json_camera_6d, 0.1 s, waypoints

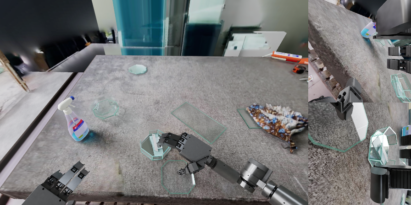R 93 249 672, -45 59 67, 41 80 -43, 121, tips -60 -29 152, -100 -166 147, -76 -187 143, -6 -90 65. L -295 314 535, 2 34 94, 14 -93 33, 79, tips -60 69 138, -74 156 130, -52 182 130, -11 105 32. Base. Camera 696, -1 -72 -69
{"right": {"position": [0.093, 0.249, 0.672], "rotation": [0.794, -0.079, 0.603, 0.409, 0.802, -0.434], "gripper": 0.121, "thumb": [-0.060, -0.029, 0.152], "index": [-0.100, -0.166, 0.147], "middle": [-0.076, -0.187, 0.143], "ring": [-0.006, -0.090, 0.065]}, "left": {"position": [-0.295, 0.314, 0.535], "rotation": [-0.989, -0.126, 0.072, 0.143, -0.931, 0.335], "gripper": 0.079, "thumb": [-0.060, 0.069, 0.138], "index": [-0.074, 0.156, 0.130], "middle": [-0.052, 0.182, 0.130], "ring": [-0.011, 0.105, 0.032]}, "base": [0.000, 0.000, 0.000]}

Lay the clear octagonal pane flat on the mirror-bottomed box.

{"right": {"position": [0.091, 0.254, 0.677], "rotation": [0.792, -0.086, 0.604, 0.416, 0.801, -0.431], "gripper": 0.124, "thumb": [-0.060, -0.029, 0.152], "index": [-0.100, -0.165, 0.147], "middle": [-0.076, -0.186, 0.143], "ring": [-0.006, -0.090, 0.064]}, "left": {"position": [-0.294, 0.313, 0.534], "rotation": [-0.990, -0.126, 0.070, 0.142, -0.930, 0.338], "gripper": 0.081, "thumb": [-0.060, 0.070, 0.138], "index": [-0.074, 0.155, 0.130], "middle": [-0.052, 0.182, 0.130], "ring": [-0.011, 0.105, 0.032]}, "base": [0.000, 0.000, -0.001]}
